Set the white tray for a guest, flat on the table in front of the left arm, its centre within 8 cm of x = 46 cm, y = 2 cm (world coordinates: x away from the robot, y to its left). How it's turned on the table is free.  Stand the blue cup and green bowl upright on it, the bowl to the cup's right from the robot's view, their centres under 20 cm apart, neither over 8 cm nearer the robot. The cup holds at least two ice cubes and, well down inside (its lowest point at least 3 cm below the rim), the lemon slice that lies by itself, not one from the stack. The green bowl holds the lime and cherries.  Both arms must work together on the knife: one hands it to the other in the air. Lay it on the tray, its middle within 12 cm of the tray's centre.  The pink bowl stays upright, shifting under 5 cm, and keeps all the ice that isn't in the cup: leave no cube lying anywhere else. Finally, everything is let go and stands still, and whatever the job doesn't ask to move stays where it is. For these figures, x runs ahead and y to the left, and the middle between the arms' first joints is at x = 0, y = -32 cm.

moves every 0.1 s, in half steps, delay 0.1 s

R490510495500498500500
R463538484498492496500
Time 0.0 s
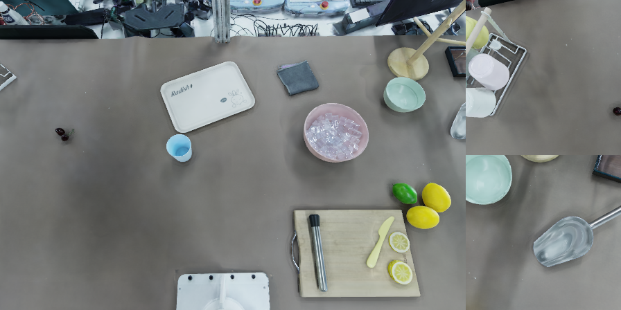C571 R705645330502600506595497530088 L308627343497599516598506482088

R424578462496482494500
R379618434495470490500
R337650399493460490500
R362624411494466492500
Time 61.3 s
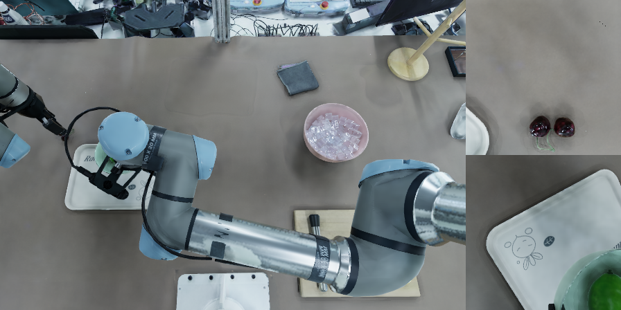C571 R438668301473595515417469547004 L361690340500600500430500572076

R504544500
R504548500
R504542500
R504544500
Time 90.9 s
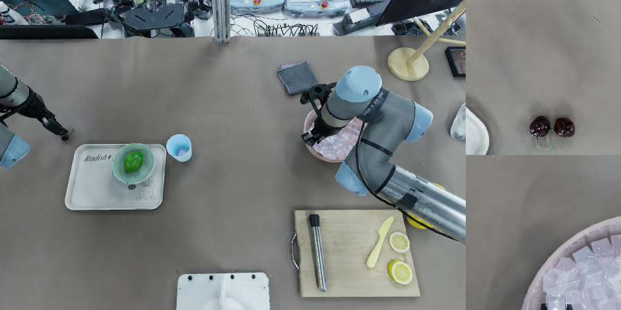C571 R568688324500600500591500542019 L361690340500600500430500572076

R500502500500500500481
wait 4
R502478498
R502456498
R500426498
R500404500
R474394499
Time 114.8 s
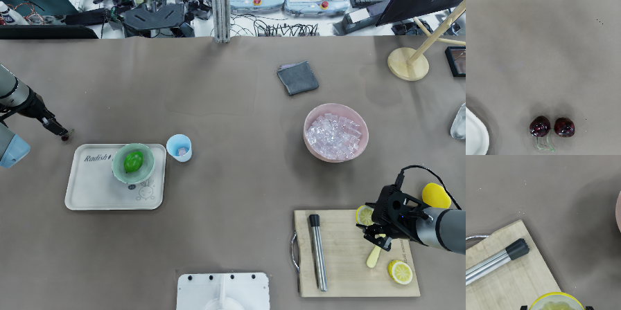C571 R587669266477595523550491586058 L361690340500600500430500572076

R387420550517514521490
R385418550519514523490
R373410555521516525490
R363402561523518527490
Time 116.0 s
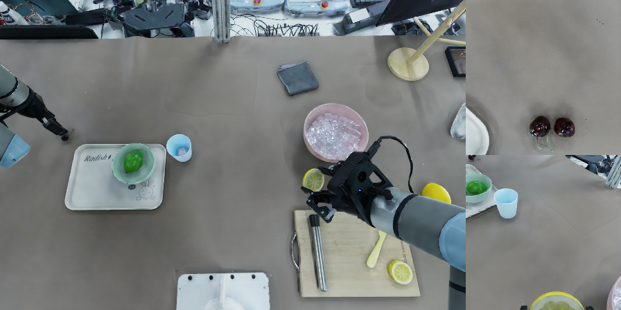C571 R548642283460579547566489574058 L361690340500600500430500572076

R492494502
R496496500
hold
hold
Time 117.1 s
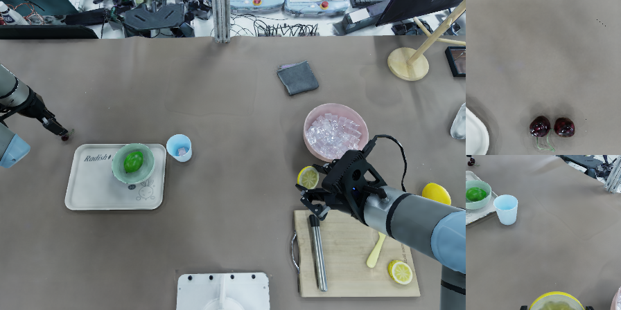C571 R545643285459577549567490573058 L361690340500600500430500572076

R374592578517510517490
R347602590521512521490
R323604599523514523490
R300600604525516525490
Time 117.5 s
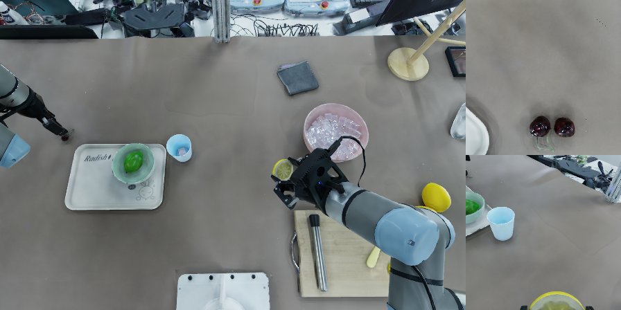C571 R531653294456571555571489570058 L361690340500600500430500572076

R286590605525518527490
R276574602525520529490
R273558596524520531490
R275540588522520531490
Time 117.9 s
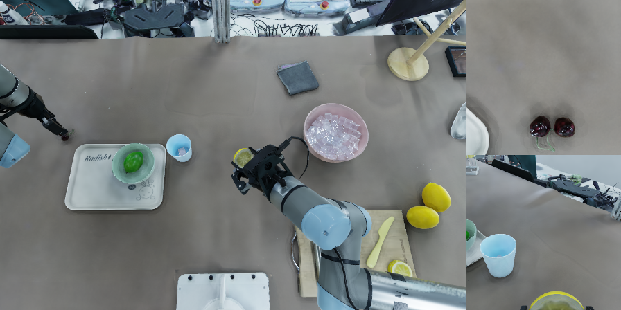C571 R506664306453559566577491563058 L361690340500600500430500572076

R284522579521520529490
R300506568519518527490
R321494559517516525490
R347486548515514523490
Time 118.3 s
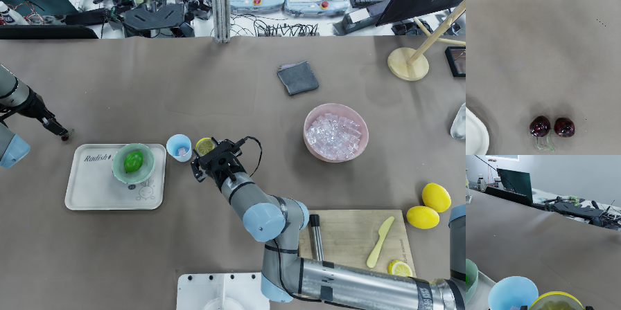C571 R479668316452547574583495556058 L361690340500600500430500572076

R376482536513512519490
R411484525509510513490
R443490515506506508490
R468494508504504504490
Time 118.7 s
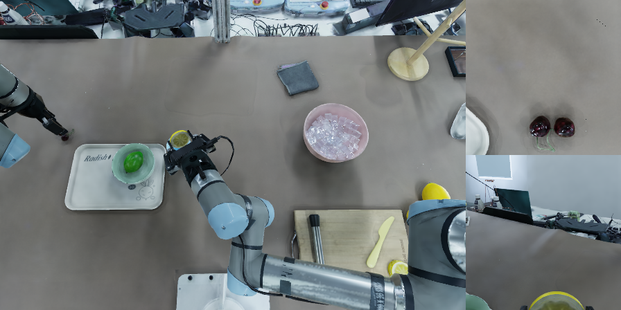C571 R463666321453539579586499551057 L361690340500600500430500572076

R484498505
R494500504
hold
hold
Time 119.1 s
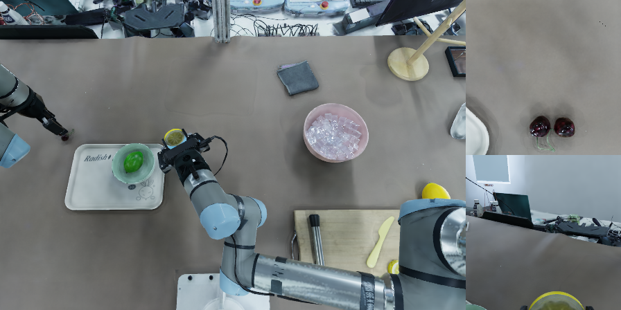C571 R461665322453538580586500550057 L361690340500600500430500572076

hold
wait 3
R500512500
R500522500
R500530500
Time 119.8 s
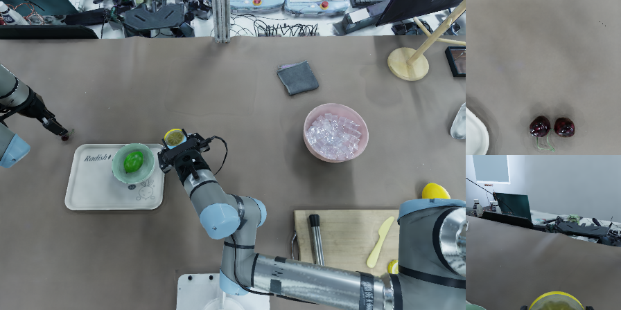C571 R461666322453537580586500550057 L361690340500600500430500572076

R500528498
R498530498
R498528498
R498528498
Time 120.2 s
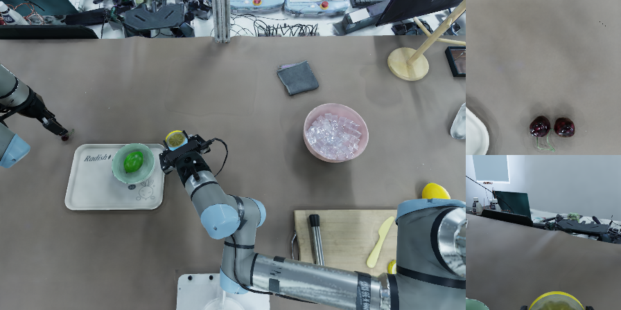C571 R461669322453537580586500550057 L361690340500600500430500572076

R500528498
R500526498
R500524498
R500522498
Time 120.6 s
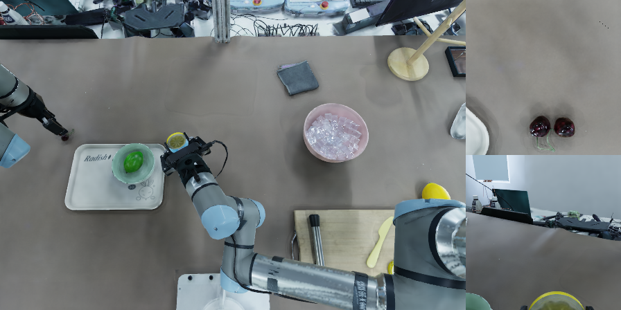C571 R461673322453537580586500550057 L361690340500600500430500572076

R498520498
R498518498
R498516498
R500514498
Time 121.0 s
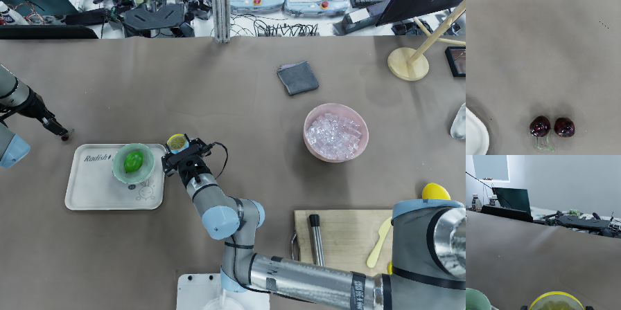C571 R461675322453537580586500550057 L361690340500600500430500572076

R500512498
R500512500
R500510500
R498510500
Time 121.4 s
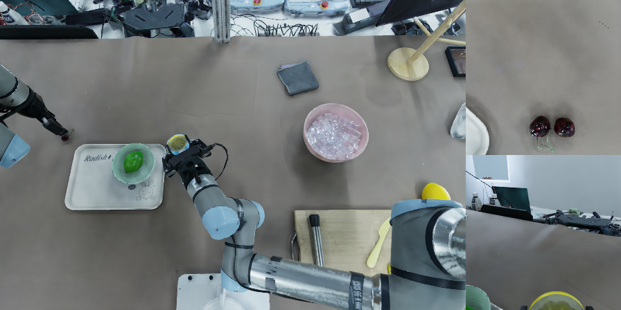C571 R461677322453537580586500550057 L361690340500600500430500572076

R498510498
R498510498
R498508498
R500508498
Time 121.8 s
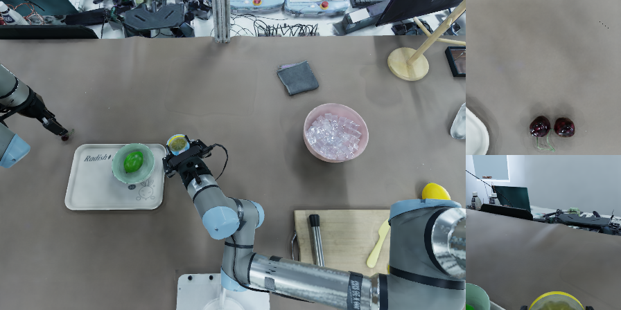C571 R461678322453537580586500550057 L361690340500600500430500572076

R500508498
R500508498
R500508498
R498508498
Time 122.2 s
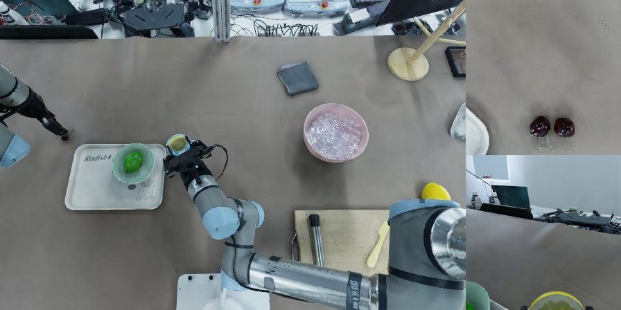C571 R461679322453537580586500550057 L361690340500600500430500572076

R498508498
R498508498
R500506498
R500504498
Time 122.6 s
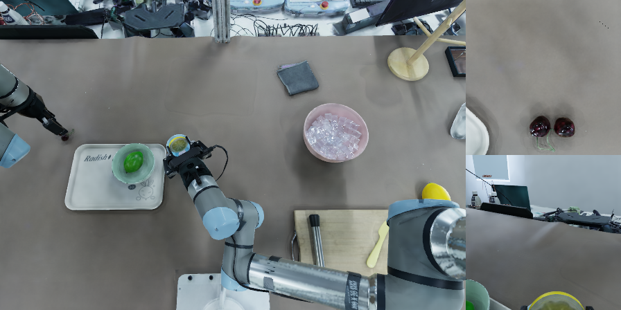C571 R461680322453537580586500550058 L361690340500600500430500572076

hold
hold
hold
R498500500500500500514
R500498500500500500509
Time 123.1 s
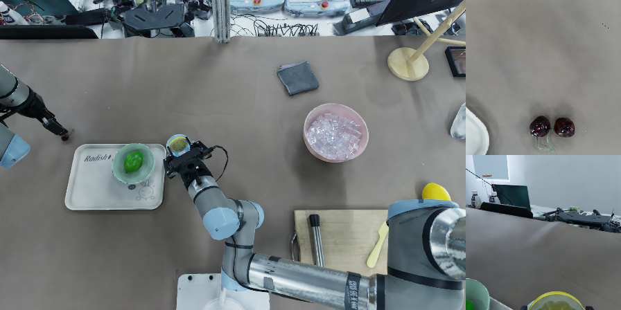C571 R461680322453537580586500550058 L361690340500600500430500572076

R500498500500500500509
R500498500500500500509
R511470491498500500508
R521444479496502500500
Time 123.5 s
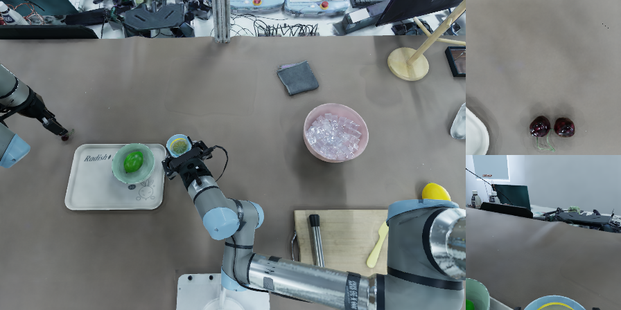C571 R460680322453537580586500550067 L361690340500600500430500572076

R558422461484510501493
R591408443474520501493
R620400432464526500488
R603422443470524500489
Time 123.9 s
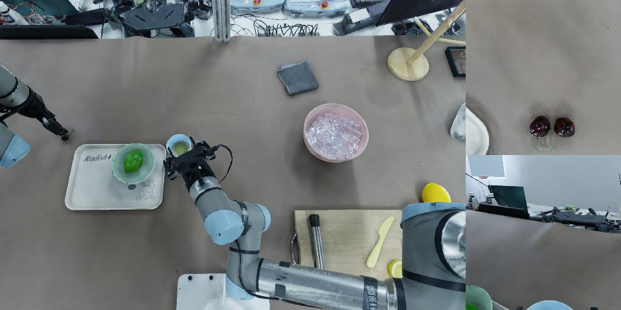C571 R465672318456541580588503547064 L361690340500600500430500572076

R615422440468526500493
R621420436466528500489
R634412429462530500493
R609430444468524500489
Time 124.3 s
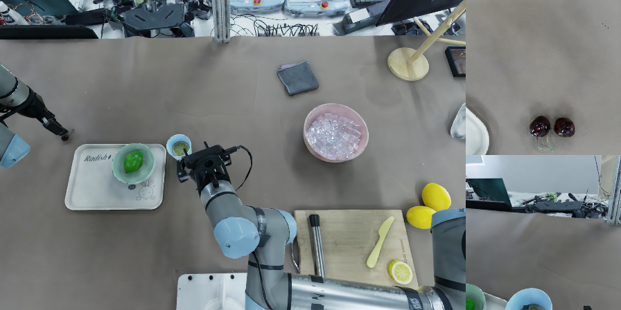C571 R479661310465552577593509536054 L361690340500600500430500572076

R615426438466526500489
R621422436464526500492
R634414429462530500489
R609432442468524500492
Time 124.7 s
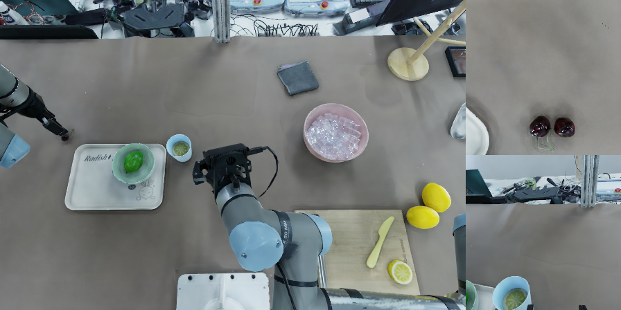C571 R493652303473563572596514524044 L361690340500600500430500572076

R615426438468526500495
R609432442468524500491
R607430443468524498495
R584448458476518499500
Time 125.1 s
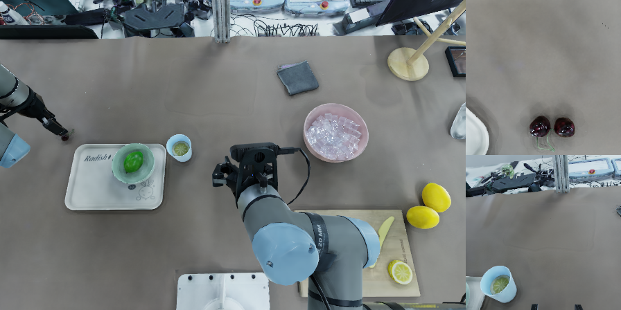C571 R506643295480573565598516512037 L361690340500600500430500572076

R557464473484514499500
R535480484492508500500
R518490493496504500500
R510496497
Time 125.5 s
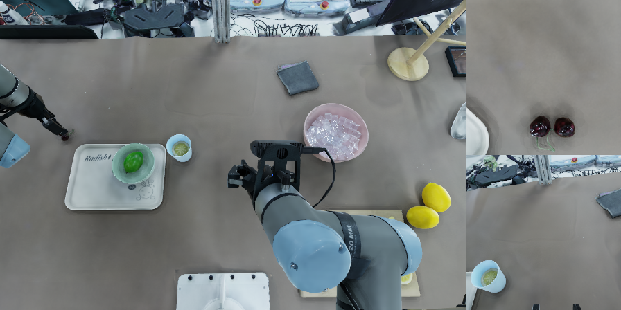C571 R514637291484578560598517504034 L361690340500600500430500572076

R506500498
R504500500
hold
hold
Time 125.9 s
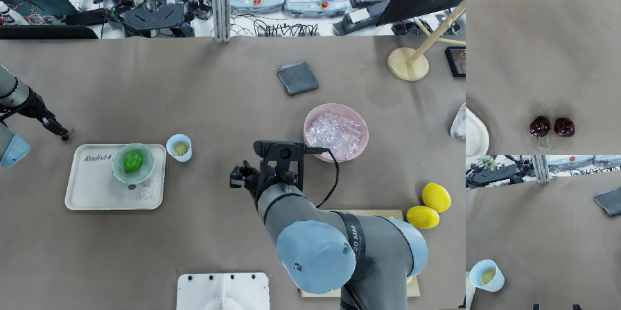C571 R515637290484579560599517504034 L361690340500600500430500572076

hold
R504510498498502500500
R521534487494504502500
R550572471486508503500
R585614448476512505500
R624652424466518506500
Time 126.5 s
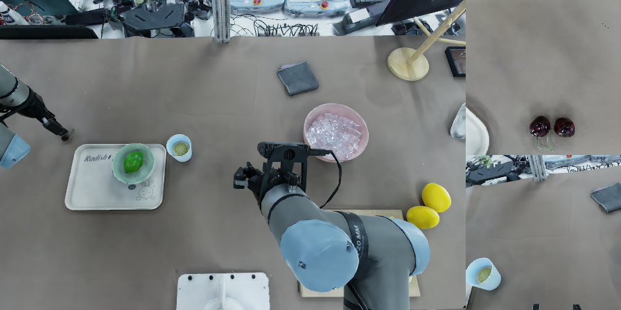C571 R518641289485580558598517502034 L361690340500600500430500572076

R663678400456524508500
R637644417464520506500
R665648400460524504500
R694644386456528504500
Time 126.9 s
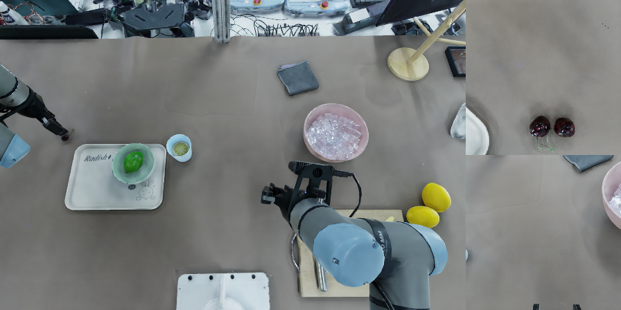C571 R534659280487588546598520491034 L361690340500600500430500572076

R659612406464524502500
R692612390458528500500
R717600379454534498500
R675576401464526498500
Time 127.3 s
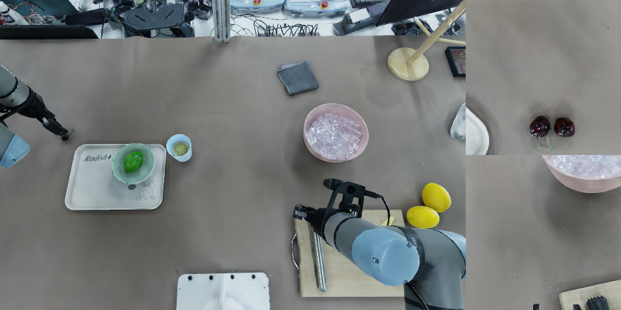C571 R555674268490594532596518477034 L361690340500600500430500572076

R698566390460530496500
R706548385460532494500
R717536379458534494500
R712520383460534492500
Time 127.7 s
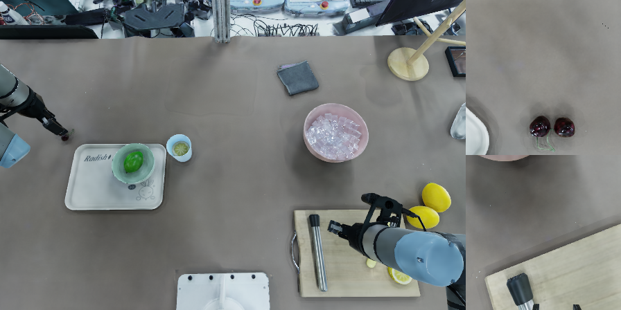C571 R579683254494598517592512462034 L361690340500600500430500572076

R686508398466530492500
R640500423474524493500
R593498449484516495500
R554498471490508495500
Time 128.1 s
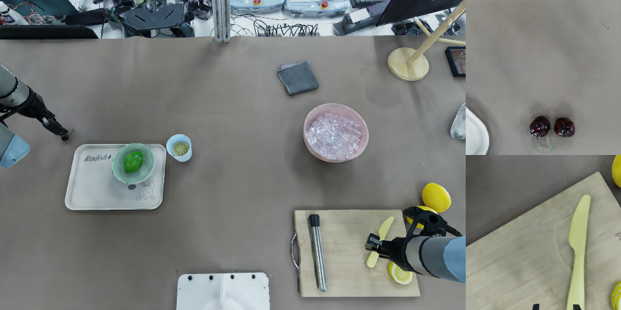C571 R601684242499600503586503450034 L361690340500600500430500572076

R527500483496504498500
R515500491
R506502494
R502502498
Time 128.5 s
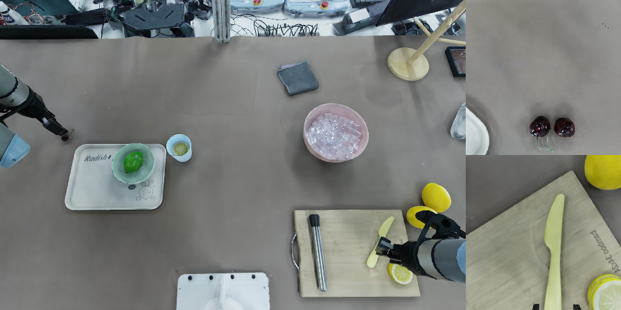C571 R606684239500600500585500447034 L361690340500600500430500572076

R500500500
R500500500
hold
L496510498
L492518494
L490526491
L490526491
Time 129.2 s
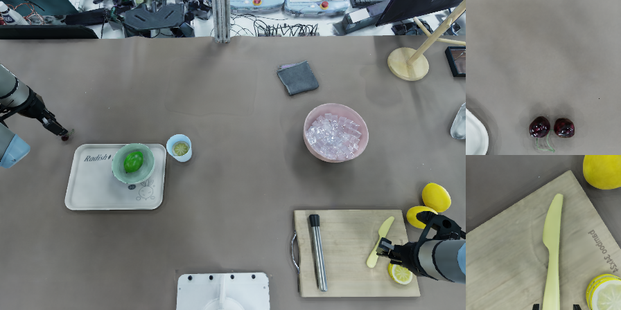C571 R606684239500600500585500447034 L360690340500600500430500572076

L490528491500502500500
L490528491
L490528491
L492528492
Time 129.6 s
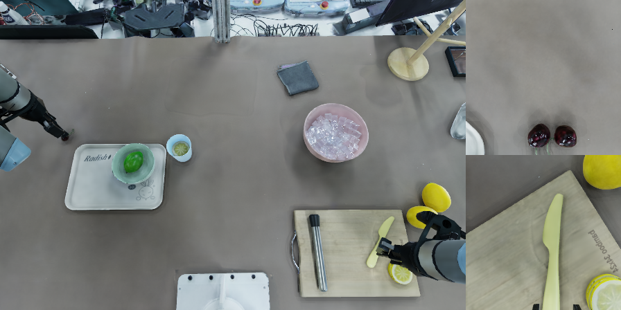C571 R606684239500600500585500447034 L359694339500600500431500572076

L492526494
L494524494
L494522496
L496520496
